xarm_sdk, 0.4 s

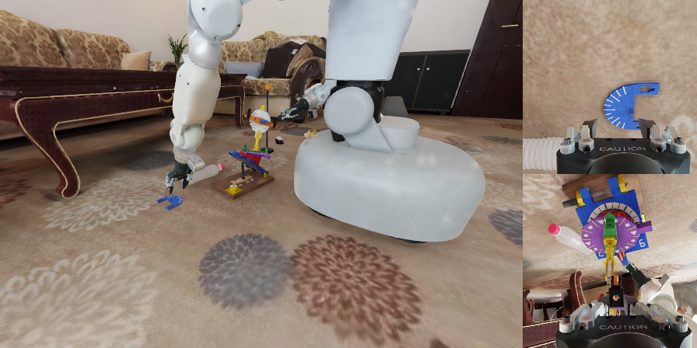R 371 -118 282, 44 82 -36, -85 51 14, 19. L 576 348 55, 49 -8 -87, 17 99 0, 57. Camera -126 840 474, 47 -78 -41, -86 -52 0
right.set_servo_cartesian([371.2, -118.1, 281.6, 159.3, 67.2, -140.5])
right.set_gripper_position(163)
left.set_servo_cartesian([576.1, 347.8, 54.7, -179.9, 29.8, 170.6])
left.set_gripper_position(479)

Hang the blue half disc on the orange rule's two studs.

right.set_servo_cartesian([371.0, -118.1, 281.7, 159.3, 67.0, -140.5])
right.set_gripper_position(0)
left.set_servo_cartesian([581.3, 350.6, 32.1, -180.1, 30.1, 170.8])
left.set_gripper_position(488)
